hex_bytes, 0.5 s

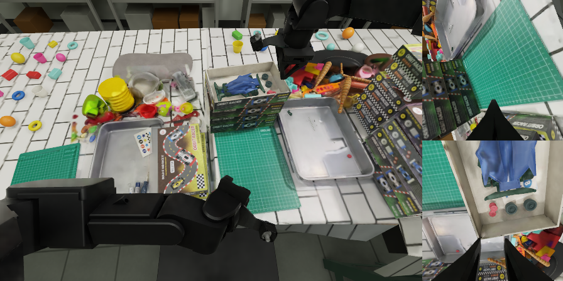R 195 358 416, 1 100 2, 0 -2 100, 28. L 71 468 121, 47 69 55, -31 71 -63, 0. Base. Camera 580, -1 87 49, 100 1 0

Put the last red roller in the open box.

50466C86A7FC74A7DCB6B800800800800800800FFF800800800
